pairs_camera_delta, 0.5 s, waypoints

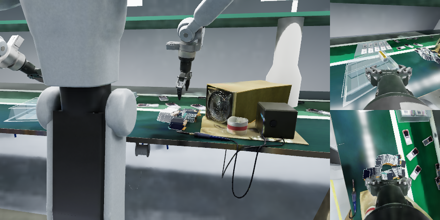R 83 -68 1049, -4 86 51, 38 -46 80, 102. L -508 -122 1036, 36 35 86, 90 10 -42, 102. Camera 323, 0 -97 -25

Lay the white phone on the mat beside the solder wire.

R: position x=-24 y=+2 z=+93 rotation rx=-0.7 ry=-29.4 rz=-27.5
